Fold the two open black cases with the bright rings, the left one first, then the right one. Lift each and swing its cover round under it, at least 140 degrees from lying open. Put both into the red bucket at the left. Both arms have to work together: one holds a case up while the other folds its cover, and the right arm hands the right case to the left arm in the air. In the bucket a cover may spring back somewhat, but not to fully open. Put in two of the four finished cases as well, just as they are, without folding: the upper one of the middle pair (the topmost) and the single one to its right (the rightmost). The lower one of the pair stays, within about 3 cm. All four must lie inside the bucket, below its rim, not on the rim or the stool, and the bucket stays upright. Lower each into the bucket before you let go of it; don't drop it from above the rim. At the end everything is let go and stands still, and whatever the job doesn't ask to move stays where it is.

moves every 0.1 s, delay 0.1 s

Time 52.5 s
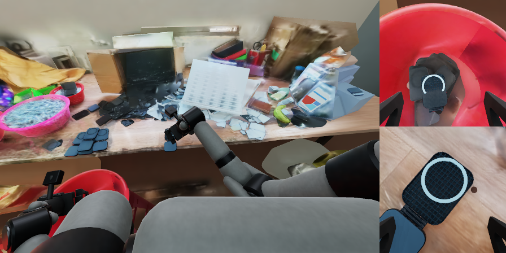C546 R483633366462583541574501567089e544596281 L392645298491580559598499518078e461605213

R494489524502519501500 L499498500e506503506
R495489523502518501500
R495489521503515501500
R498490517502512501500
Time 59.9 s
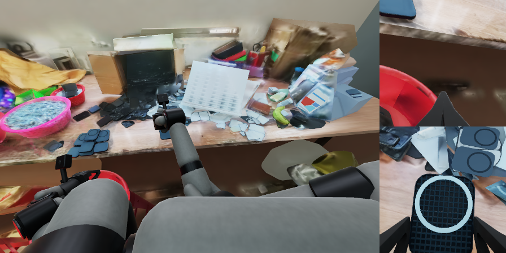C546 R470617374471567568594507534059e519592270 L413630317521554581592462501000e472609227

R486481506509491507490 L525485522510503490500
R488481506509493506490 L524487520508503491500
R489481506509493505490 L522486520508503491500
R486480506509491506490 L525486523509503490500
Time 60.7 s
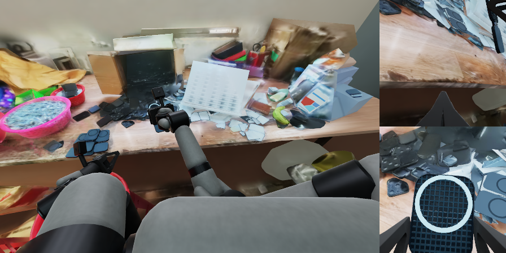C546 R461607379450546573585510552059e526595271 L430620332538528588581444483000e478610235

R498493502e502499502 L505499504e497499495
R493490502504496503490 L509496509503500496500
R491486504507494505490 L516493514505501494500
R495490504505496503490e507499504 L512496510503501495500e501499501
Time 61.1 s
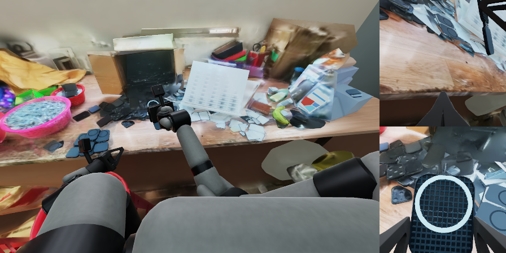C546 R460603380445540574582509556059e528595273 L434618336541521589577440479000e477610235

R499498501e504499503 L501498503e493499495
R494492503504496503490 L509496510504501497500
R495492503504496503490e504499503 L510497509503501496500e500499500
R497496500501497501490e503498503 L505499504e496499496
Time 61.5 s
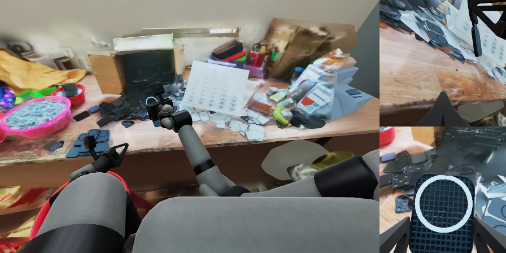C546 R458600382442534574580508560059e529595274 L438616340543514589574438474000e478610236

R494492502503495503490 L509496509503501496500
R491487504506494505490 L516494514505502494500
R494491503504496503490e504498504 L512497510503501495500e501499501
R497497499e503498503 L501496504e494499495
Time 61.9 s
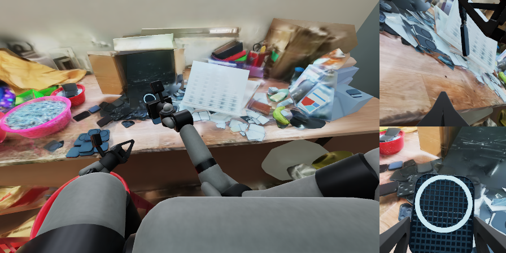C546 R457598383437528573577507564059e531595275 L443615343546507589569434469000e478611236

R494491502504495503490 L509496509503501496500
R495491502504496503490e503498504 L510497509503501496500e499499500
R493489503505495503490 L514495513504501494500
R492488504506494504490 L515492515506501494500
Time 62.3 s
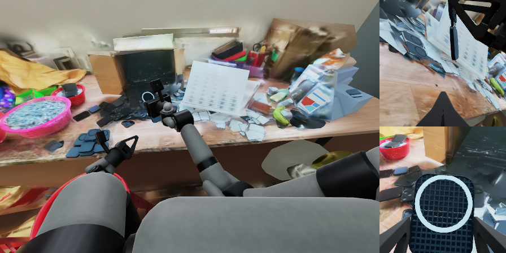C546 R455595384433523571574506567059e532595276 L446613347547500588565433465000e478611237

R494491503504495503490 L513494512504502495500
R497495500e503497503 L503496504e497499499
R498497499 L505496505502500498500
R499498499 L509497509503500497500
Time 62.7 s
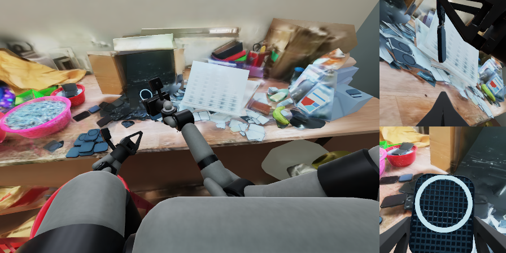C546 R453593385430518569571505571059e532594278 L450610350548492587561431460000e479611239

R499497499e501499501 L508499506501501497500e497499500
R499498499 L505498506501501497500
R499497500 L505497506502501498500
R499497500 L507497507502501497500
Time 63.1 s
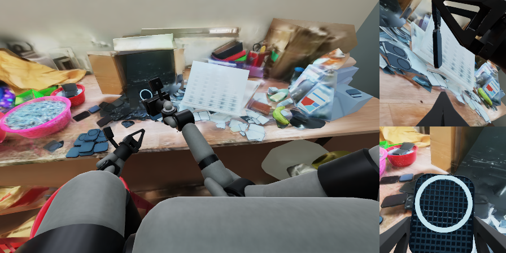C546 R453593385429518569570505571059e533594278 L453610353549488586558431457000e478611239

L506496506502500497500
L506496505502500497500
L506496505502501497500
Re503498502 L503498503e495499499
